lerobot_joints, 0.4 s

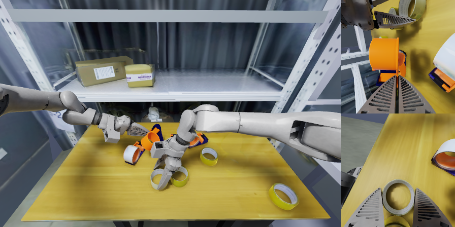R joints 17 -33 -89 -108 25 -48 48, 397 87 43, -11 41 -90, 97 26 0, 86. L joints -44 49 133 -60 47 -47 41, 589 154 138, 23 -80 -55, 3 57 -82, 4. Base. Camera 51 28 648, 82 0 -58, 1 -100 0
{"right_j1.pos": 16.9, "right_j2.pos": -33.3, "right_j3.pos": -88.6, "right_j4.pos": -107.6, "right_j5.pos": 25.2, "right_j6.pos": -47.9, "right_j7.pos": 48.4, "right_grip.pos": 72, "left_j1.pos": -43.5, "left_j2.pos": 49.3, "left_j3.pos": 132.9, "left_j4.pos": -59.9, "left_j5.pos": 46.8, "left_j6.pos": -46.5, "left_j7.pos": 40.7, "left_grip.pos": 3, "forward.pos": 0.0, "left.pos": 0.0, "turn_left.pos": 0.0}

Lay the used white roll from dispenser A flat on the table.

{"right_j1.pos": 16.7, "right_j2.pos": -33.3, "right_j3.pos": -88.6, "right_j4.pos": -107.9, "right_j5.pos": 25.1, "right_j6.pos": -48.1, "right_j7.pos": 48.2, "right_grip.pos": 83, "left_j1.pos": -43.5, "left_j2.pos": 49.3, "left_j3.pos": 132.9, "left_j4.pos": -59.9, "left_j5.pos": 46.8, "left_j6.pos": -46.5, "left_j7.pos": 40.7, "left_grip.pos": 0, "forward.pos": -0.1, "left.pos": 0.0, "turn_left.pos": 0.0}
